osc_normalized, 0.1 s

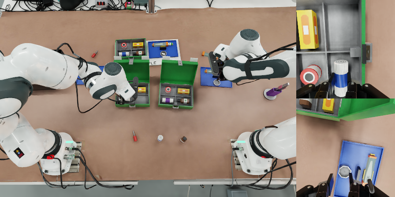R 372 -372 120, 0 -1 -100, 100 10 0, 33. L 270 177 41, 0 -1 -100, -100 2 0, 26. Camera -99 25 1034, 35 1 -94, 0 -100 -1

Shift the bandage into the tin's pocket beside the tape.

[0.000, 0.000, 0.000, 0.000, 0.000, 0.000, 0.24, -0.001, 0.002, -0.015, 0.000, 0.000, 0.000, 1.00]
